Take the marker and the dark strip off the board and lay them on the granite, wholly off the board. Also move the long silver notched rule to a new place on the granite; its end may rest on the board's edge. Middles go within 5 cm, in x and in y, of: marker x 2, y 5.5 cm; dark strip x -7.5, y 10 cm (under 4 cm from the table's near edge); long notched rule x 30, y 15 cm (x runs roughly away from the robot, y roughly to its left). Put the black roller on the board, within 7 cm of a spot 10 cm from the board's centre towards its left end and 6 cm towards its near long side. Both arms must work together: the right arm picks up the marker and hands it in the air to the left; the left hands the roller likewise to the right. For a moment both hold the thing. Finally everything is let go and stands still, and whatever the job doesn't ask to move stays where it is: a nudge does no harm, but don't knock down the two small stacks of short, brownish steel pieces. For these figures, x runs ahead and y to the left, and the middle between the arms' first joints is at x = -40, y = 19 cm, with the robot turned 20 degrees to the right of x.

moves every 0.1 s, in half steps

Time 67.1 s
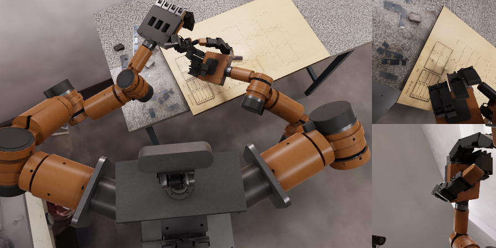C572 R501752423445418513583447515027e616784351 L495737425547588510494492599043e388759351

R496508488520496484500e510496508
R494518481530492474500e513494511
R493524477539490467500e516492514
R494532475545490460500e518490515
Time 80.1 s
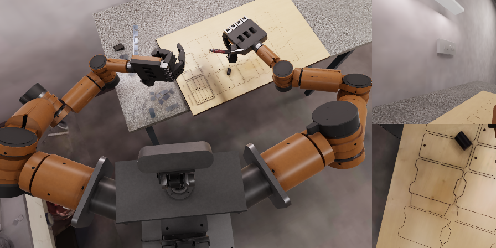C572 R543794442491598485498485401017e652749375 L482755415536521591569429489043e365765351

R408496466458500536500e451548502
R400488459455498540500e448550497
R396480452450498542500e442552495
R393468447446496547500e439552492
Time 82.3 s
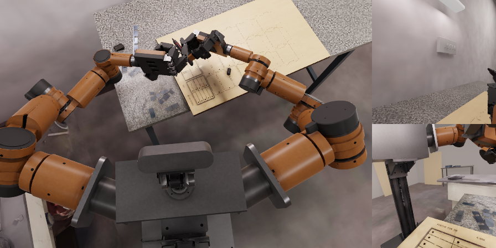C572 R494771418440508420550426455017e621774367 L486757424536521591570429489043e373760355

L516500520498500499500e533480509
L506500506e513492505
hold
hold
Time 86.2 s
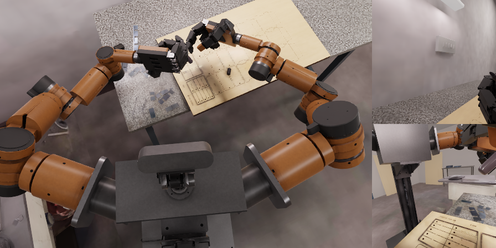C572 R504767429441508420550426455057e629764376 L488756425536522591570429490016e378757356

hold
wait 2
Re498508495 L499504502497498501500e499504497
Re498508495 L496516505492496504500e493508496
L492534510485492506500e487510495
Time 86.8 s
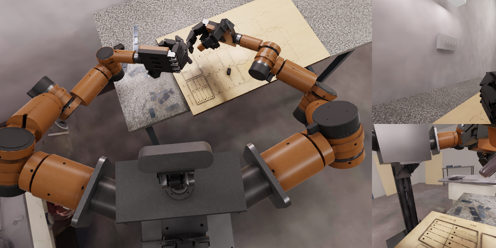C572 R504767429441508420550426455057e629765375 L488757426535525590571430492016e377758356

L487550514480486510500e481514494
L480562516473482512500e476520490
L474570514466480512500e475520487
L469576511462478512500e471522486
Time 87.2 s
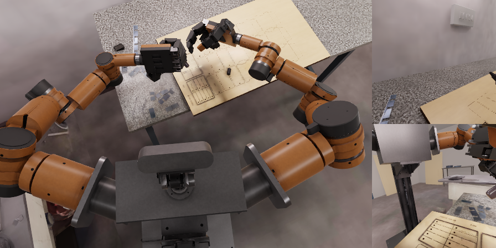C572 R504767429441508420550426455057e629765375 L484770429520547586576437517016e372762354

L464578507459474509500e467522485
L460578499458472507500e462524481
L458576488454470503500e461524478
L456570481453468501500e462524476
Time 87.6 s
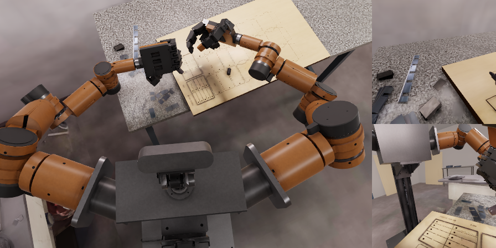C572 R504767429441508420550426455057e629765375 L475787429500574567571452552016e365766350

L458566475454468497500e462522476
L459558471456468493500e462518476
L462550464457470490500e463516477
L466540463461470489500e463516477
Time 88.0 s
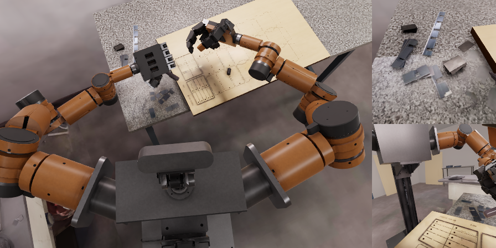C572 R504767429441508420550426455057e629765375 L467799423492593536553473581016e357771345

L471534462464472488500e469512479
L474526466468476487500e471510480
L479520468473480487500e474508483
L482514477480482489500e480508485
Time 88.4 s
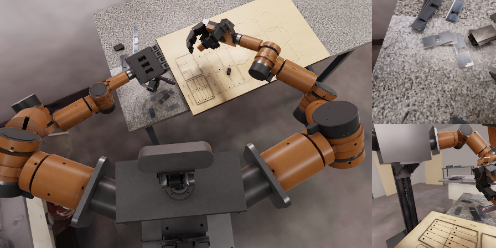C572 R504767429441508420550426455057e629765375 L461805415499600509532492594016e350773340

L487510483486486493500e484504490
L491506490492494497500e491502495
L498502493e497502497
hold
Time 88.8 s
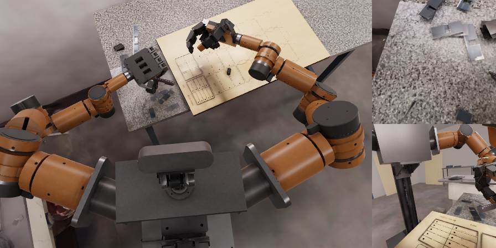C572 R504767429441508420550426455057e629765375 L459806413501600504528496596016e349774339

hold
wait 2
Re498508495 L502514501e512516483
Re498508495 L502542501e532540456
L501550496e534542450
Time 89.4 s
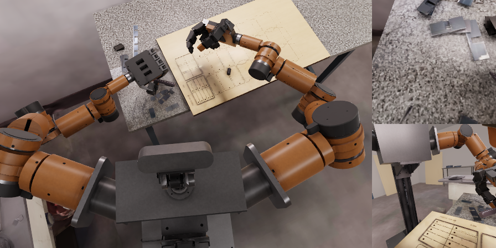C572 R504767428441508420550426455057e628766375 L459810414499600505528495596016e352777335

L501528496e516522472
L503506497
hold
hold
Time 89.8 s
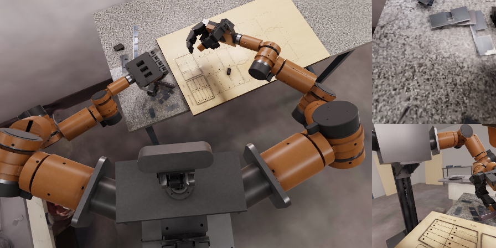C572 R504767428441508420550426455057e628766375 L459814413501600504528496596016e354780332

hold
L503504499
L505510498
L503504499500500500513
L499498497500500500513
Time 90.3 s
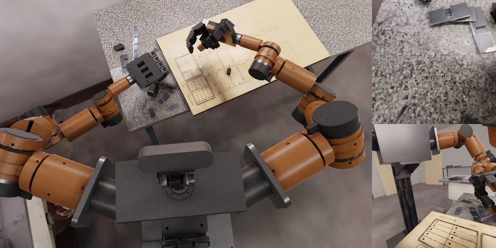C572 R504767428441508420550426455057e628766375 L460815413501600503528497596023e355780331

L499494497
L499494497
L500488500
L500484500
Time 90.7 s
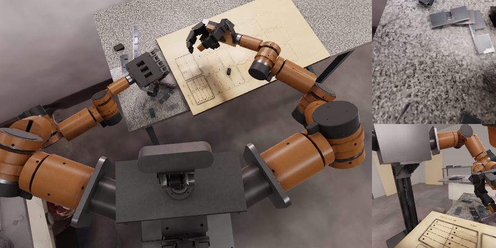C572 R504767428441508420550426455057e628766375 L460813412501600503528497596029e354780332

L500454500500500500515
L500426500500500500515
L499414502502500501505e453426575
L499414502e453410581
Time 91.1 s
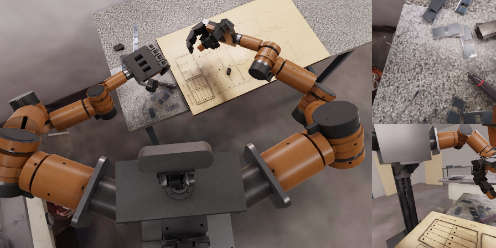C572 R504767428441508420550426455057e628766375 L461800411502600501527499596045e348771342

L493450508507500504500
L499486504
hold
hold
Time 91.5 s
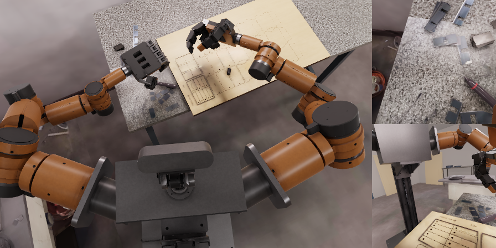C572 R504767428441508420550426455057e628766375 L460794413501600504527496596045e345764348

hold
hold
hold
hold
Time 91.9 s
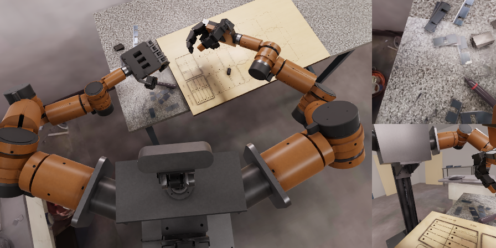C572 R504767428441508420550426455057e628766375 L460794413501600504527496596045e345764348

hold
hold
hold
hold
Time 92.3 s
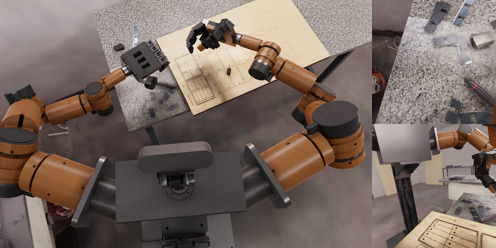C572 R504767428441508420550426455057e628766375 L460794413501600504527496596045e345764348

hold
hold
hold
hold
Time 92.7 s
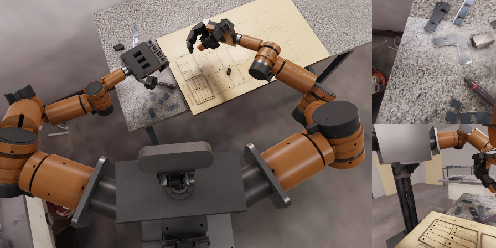C572 R504767428441508420550426455057e628766375 L460794413501600504527496596045e345764348

done
